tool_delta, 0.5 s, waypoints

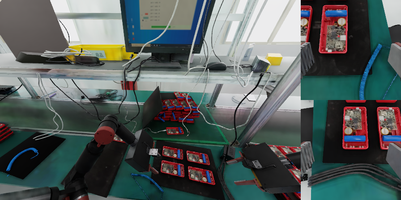R 356 498 196, -63 76 13, 20 0 98, 70. L 27 505 238, 59 80 -11, -20 1 -98, 70. Base. Camera 629, 0 55 84, 100 0 0

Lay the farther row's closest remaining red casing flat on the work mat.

done
